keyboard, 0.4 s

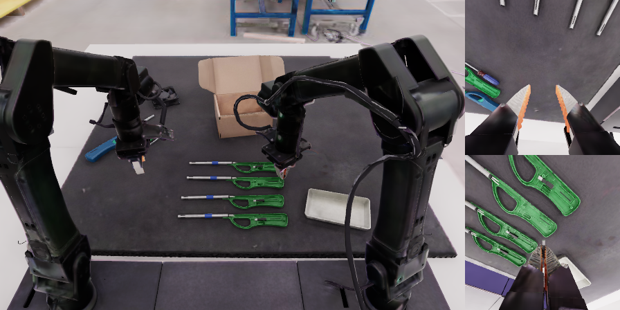R 124 552 520, 0 100 -1, 81 0 59, 5. L -233 525 530, 0 100 -1, 18 -1 -98, 40. Camera 623, 0 69 73, 100 1 0

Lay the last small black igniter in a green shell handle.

R> a19 f8 w11 q17 x5
